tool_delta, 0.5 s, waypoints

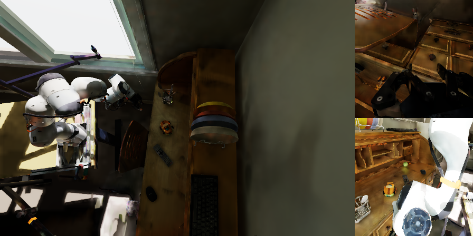R -299 1265 463, 45 81 -37, 8 38 92, 60. Camera 1270, 0 96 28, 100 0 0

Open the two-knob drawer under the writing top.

R507557556504491497499
